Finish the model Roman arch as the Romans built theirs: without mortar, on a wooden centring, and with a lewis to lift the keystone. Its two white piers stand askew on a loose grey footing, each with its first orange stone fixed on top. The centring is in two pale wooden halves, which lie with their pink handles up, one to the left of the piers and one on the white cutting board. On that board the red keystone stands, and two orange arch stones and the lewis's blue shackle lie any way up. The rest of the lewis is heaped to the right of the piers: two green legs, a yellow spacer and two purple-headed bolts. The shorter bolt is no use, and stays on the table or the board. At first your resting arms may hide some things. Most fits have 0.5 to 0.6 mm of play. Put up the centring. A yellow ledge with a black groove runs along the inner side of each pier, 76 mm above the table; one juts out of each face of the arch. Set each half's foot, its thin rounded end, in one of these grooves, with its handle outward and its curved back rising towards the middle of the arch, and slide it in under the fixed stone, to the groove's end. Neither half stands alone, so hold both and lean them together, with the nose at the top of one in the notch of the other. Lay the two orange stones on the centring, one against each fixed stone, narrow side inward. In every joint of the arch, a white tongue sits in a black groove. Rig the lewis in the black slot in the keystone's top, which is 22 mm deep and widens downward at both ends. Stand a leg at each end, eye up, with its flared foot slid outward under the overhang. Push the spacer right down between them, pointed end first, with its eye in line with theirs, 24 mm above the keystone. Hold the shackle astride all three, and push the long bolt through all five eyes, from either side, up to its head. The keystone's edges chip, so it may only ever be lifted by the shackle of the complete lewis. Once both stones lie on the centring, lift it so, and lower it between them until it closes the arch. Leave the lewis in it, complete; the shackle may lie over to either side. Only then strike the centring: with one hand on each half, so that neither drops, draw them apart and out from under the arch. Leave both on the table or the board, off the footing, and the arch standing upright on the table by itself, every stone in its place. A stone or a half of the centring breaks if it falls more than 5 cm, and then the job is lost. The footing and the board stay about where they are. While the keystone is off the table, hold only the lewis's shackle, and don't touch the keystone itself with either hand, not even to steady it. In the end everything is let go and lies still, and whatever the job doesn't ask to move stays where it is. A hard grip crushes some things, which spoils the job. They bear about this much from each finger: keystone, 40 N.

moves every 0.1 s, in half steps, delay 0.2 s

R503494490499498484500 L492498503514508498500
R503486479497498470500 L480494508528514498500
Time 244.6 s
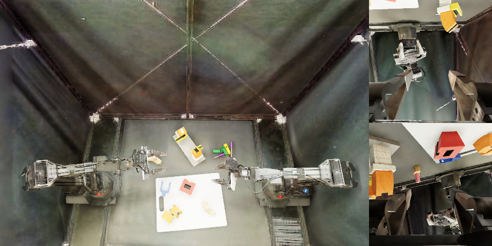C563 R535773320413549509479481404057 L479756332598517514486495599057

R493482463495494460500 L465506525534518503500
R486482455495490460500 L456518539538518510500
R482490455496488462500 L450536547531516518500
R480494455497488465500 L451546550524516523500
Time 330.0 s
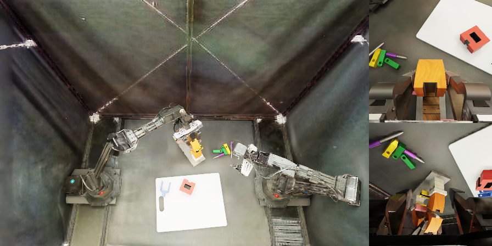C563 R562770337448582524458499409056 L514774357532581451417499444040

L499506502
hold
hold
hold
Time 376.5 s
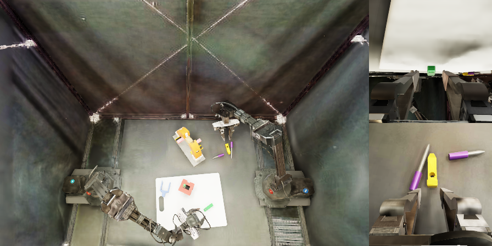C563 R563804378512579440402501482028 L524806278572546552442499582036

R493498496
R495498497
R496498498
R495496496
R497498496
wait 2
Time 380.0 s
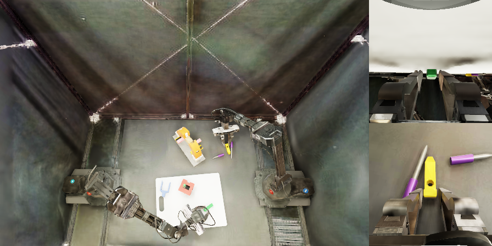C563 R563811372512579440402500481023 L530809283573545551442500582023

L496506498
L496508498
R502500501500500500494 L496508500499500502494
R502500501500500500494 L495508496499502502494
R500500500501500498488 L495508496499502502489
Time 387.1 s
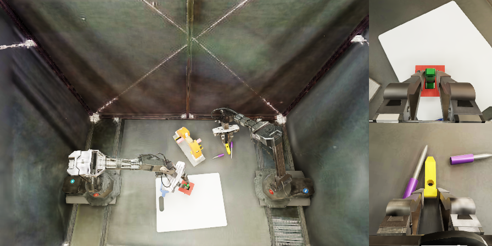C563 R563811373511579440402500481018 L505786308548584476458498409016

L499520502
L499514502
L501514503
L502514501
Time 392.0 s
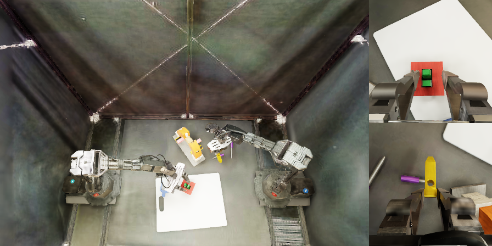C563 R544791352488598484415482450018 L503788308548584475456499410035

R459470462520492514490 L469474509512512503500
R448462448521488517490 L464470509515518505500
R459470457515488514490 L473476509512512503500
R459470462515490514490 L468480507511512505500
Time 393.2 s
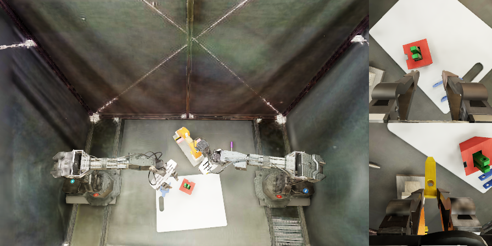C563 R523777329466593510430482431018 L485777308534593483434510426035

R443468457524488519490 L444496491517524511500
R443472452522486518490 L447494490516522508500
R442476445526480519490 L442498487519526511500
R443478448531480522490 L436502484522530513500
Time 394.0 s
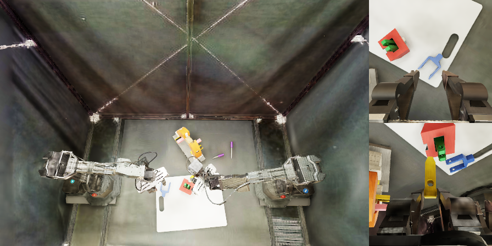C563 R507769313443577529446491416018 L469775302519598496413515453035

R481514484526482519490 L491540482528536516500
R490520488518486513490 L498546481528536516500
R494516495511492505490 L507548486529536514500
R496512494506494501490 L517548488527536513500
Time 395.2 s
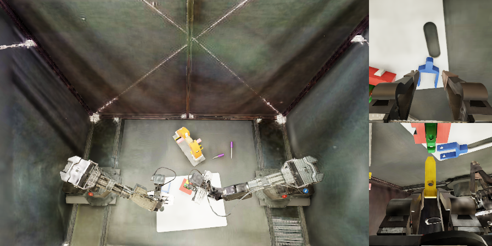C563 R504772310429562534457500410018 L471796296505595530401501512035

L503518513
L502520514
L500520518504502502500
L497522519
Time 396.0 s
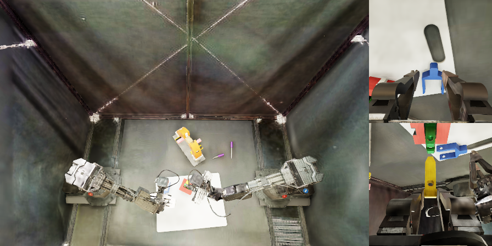C563 R504772310429562534457500410018 L473800296506595531401501517035

L495506515
L492506512
L493506514
L494506513
L496504507
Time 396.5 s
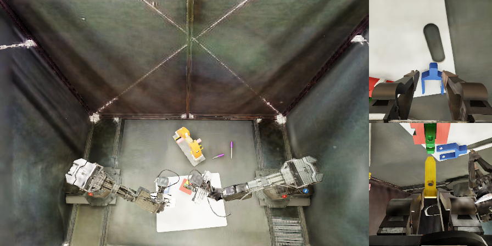C563 R504772310429562534457500410018 L472801297505595532401500516035

L496502503
hold
hold
hold
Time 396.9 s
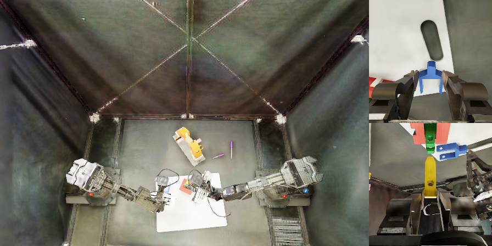C563 R504772310429562534457500410018 L472801298505594533401499516035

hold
R499506502
R497512501
R497518501500498500490
R498522504
R500518504
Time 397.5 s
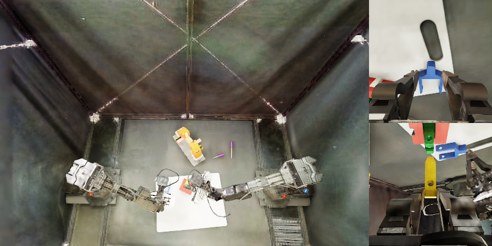C563 R503773309428561533457499410018 L472802298504594533401499516035

R502516505
R504520506
R503522508
R504522506
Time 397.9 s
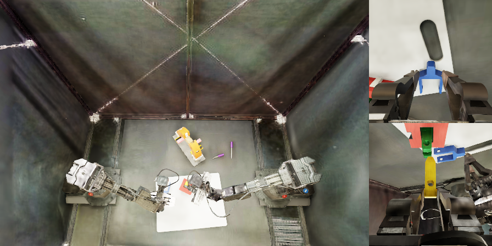C563 R503775309428561532458498409018 L472802298504594533401499516035

R504514506
R504510506
R504508506
R504508506
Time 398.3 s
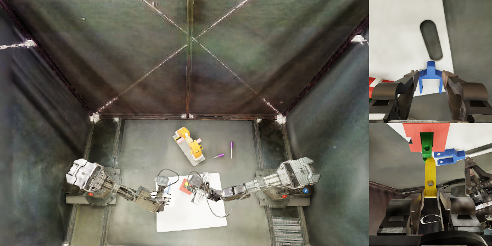C563 R503777309428561532458499409018 L472802298504594533401499516035

R505508504
R504504506
R504504506
R502502505
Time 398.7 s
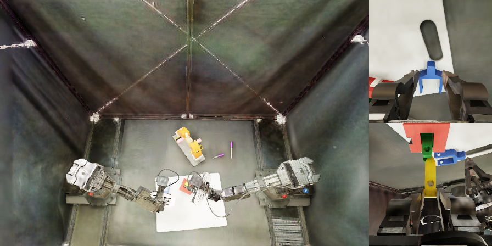C563 R503777309428562532458499409018 L472802298504594533401499516035

hold
hold
hold
hold
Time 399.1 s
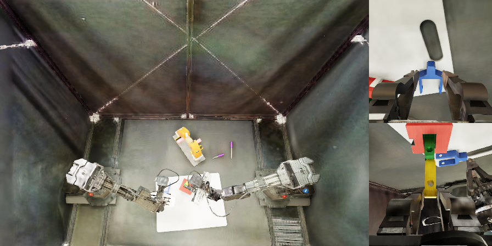C563 R503778309428562533458499409018 L472802298504594533401499516035

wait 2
R503508499
R502514496
R501518498
R502520496503498499490
R502522496
R501524498
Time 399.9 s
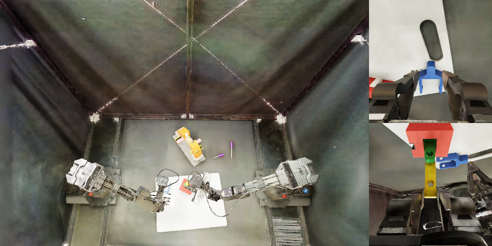C563 R503781310429562533457499410018 L472802298504594533401499516035

R499524497
R500522496
R501522498
R500518496
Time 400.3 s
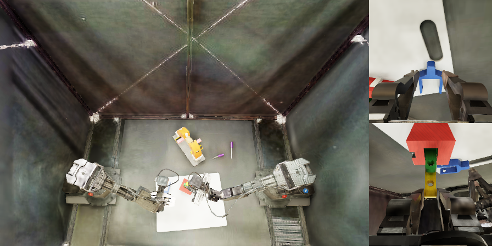C563 R503785310429562533457500410018 L472802298504594533401499516035

R500518496
R502518496
R501512498
R501512498
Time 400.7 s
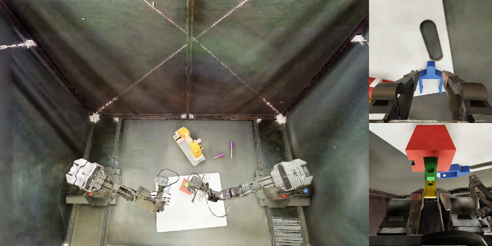C563 R503788310429562533457500410018 L472802298504594533401499516035

R502516496
R502514496
R501508498
hold
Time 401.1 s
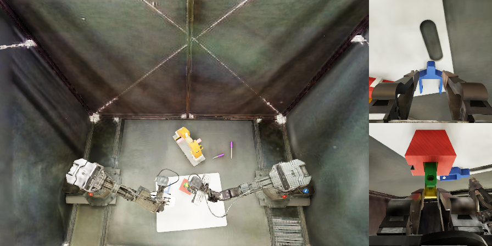C563 R503790310429562533458500409018 L472802298504594533401499516035

hold
hold
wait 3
R501500498500500500514
R501500498500500500507
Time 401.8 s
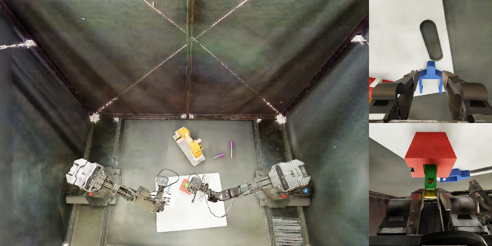C563 R503791310429562533458500409018 L472802298504594533401499516035

hold
hold
hold
hold
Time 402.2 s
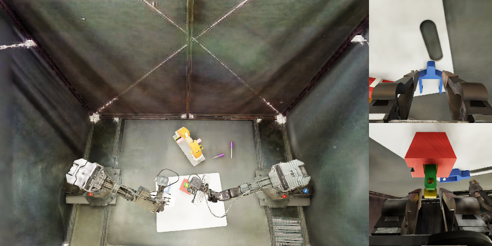C563 R503791310429562533458500409025 L472802298504594533401499516035

hold
R500500500500500500506
R500498500500500500506
hold
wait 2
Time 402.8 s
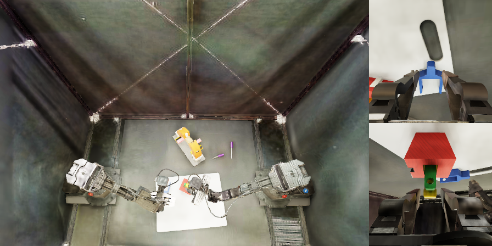C563 R504791309429562533457500409030 L472802298504594533401499516035

hold
R500500500500500500507
R500500500500500500508
R500500500500500500505
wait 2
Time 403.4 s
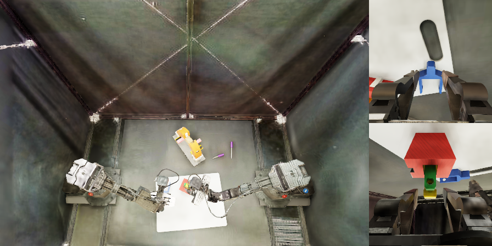C563 R504791309429562533457500410038 L472802298504594533401499516035

hold
R511484496499500502500
R520468490
R531456482
R537454480
R532466489486510497500
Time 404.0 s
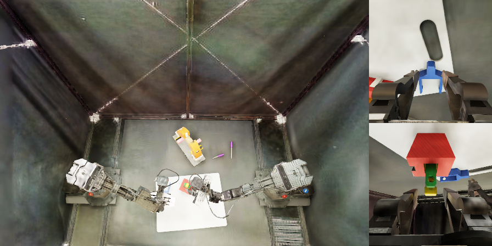C563 R506787308429562533458500409038 L472802298504594533401499516035

R521470497473518491500
R525480517464522487500
R527480531461526488500
R536488549462528486500
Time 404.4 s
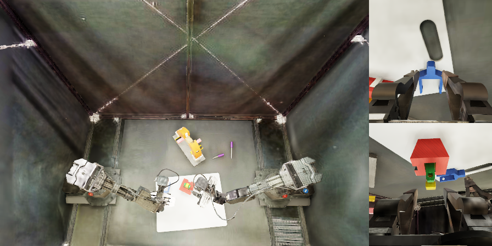C563 R513784307436570531452494412038 L472802298504594533401499516035

R545496553463526484500
R532494540473518491500
R533498545475518492500
R542502552474518489500
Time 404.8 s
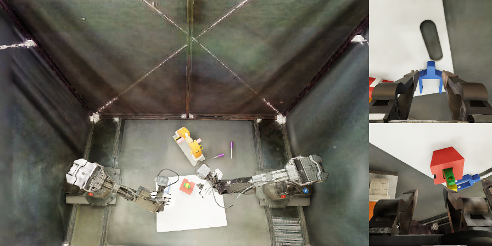C563 R520784316448582524439484422038 L472801298504594533401499516035

R538502550476518490500
R539502557475520492494
R543504557476518490494
R542504559476518490500
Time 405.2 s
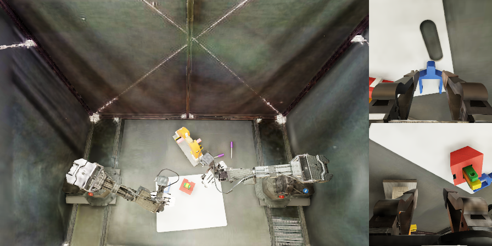C563 R527785323456588517432479430036 L472801298504594533401499516035

R543508563476520490500
R542510565476520490500
R540510569477520489500
R539508570477518489500
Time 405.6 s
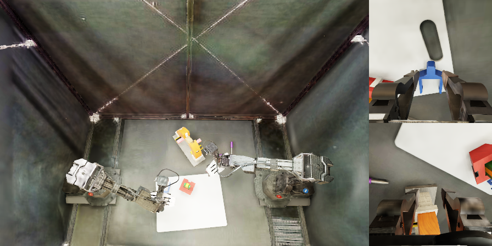C563 R535787334465593508423476440033 L472801298504594533401499516035

R541508571476518490500
R540506573476518490500
R525502550485514495500
R525502550485514495500
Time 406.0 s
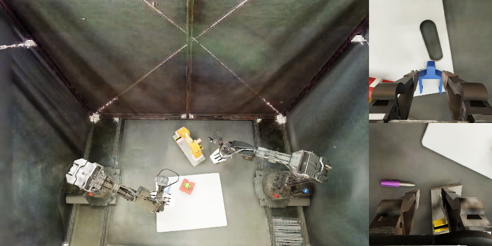C563 R544789346474596497416476452033 L472801298504594533401499516035

R529508554481512493500
R539510570480518490500
R545510576478520489500
R544510573477518489500
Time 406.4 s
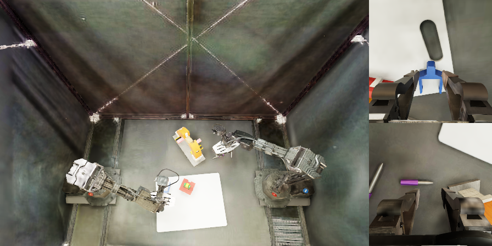C563 R551791355480597488411476461033 L472801298504594533401499516035

R538508568478518489500
R538510568477518489500
R540512569475520488500
R534508557478516491500
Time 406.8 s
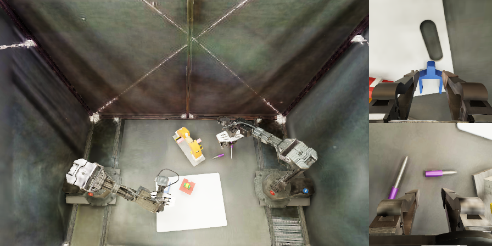C563 R559794366486596476406480474033 L472801298504594533401499516035

R534510557477518489500
R534510557475520488500
R525508544482516491500
R525506539478518489500
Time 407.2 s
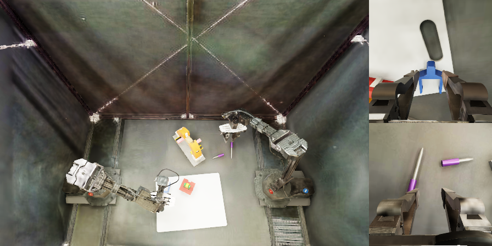C563 R565797375491592461402485486032 L472801298504594533401499516035

R523508536478520487500
R519506529481516489500
R515506523479518488500
R509506518474522485500
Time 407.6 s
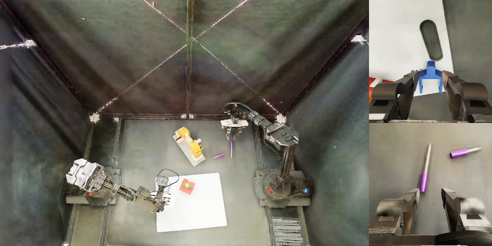C563 R569799379494587451401491496032 L472801298504594533401499516035

R507510508480518490500
R505508503491510496500
R499506497498506499500
R498506495498504499500
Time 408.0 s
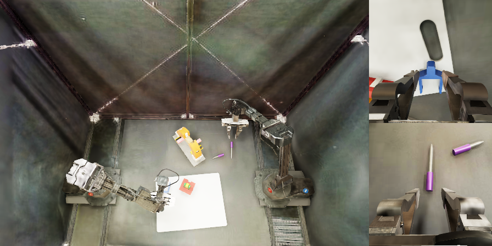C563 R571802380496580440400499506032 L472801298504594533401499516035

R500510491
R501512489496506498500
R501508494
R499504497
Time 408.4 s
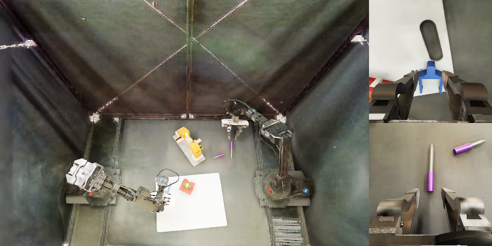C563 R571804379496579439400500507032 L472801298504594533401499516035

hold
hold
hold
hold
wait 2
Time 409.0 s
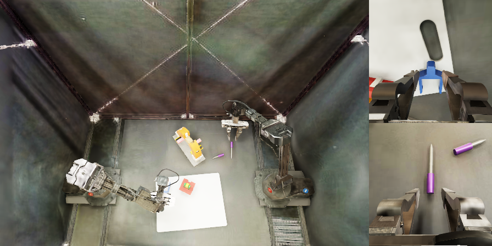C563 R571804379495579439400500508032 L472801298504594533401499516035

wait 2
R501506494 L502518505
R501512489 L502530510
R499512488 L500534513
R499514488 L501532516
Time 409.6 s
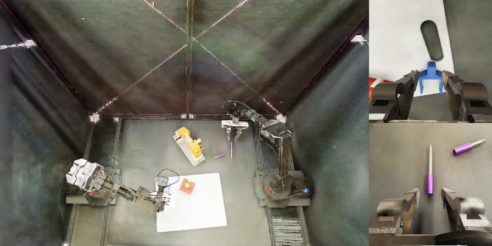C563 R571805378495579439400501509032 L472803297506594532402500517035

R497514487 L500530518
R495512487 L499528515
R497512487 L497526514
R495510488 L497522514
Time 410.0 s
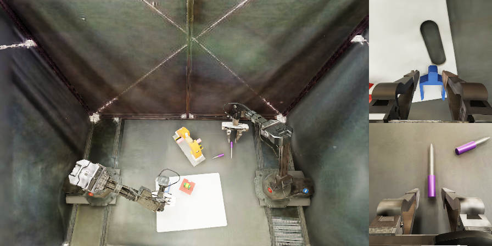C563 R572808376495579439401501510032 L473806299506594532402500518035

R495508488 L496516513
R496510489 L497510510
R495510488 L496510509
R496506494501496503494 L496510509504496502494
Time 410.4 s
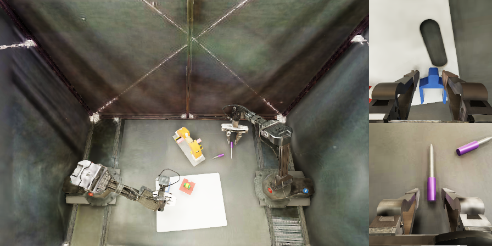C563 R572810374494579439401501511032 L473808299506595532402500518035

R497502496501496503494 L496510509504496502494
L497506505
L498502504
L498502504
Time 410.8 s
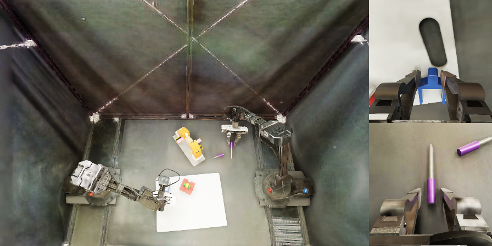C563 R571811374494579439401501510027 L473809300505594533401500517030

hold
R497498496500498500495 L498502499499500502495
R498500499500498500495 L498498499500500500495
hold
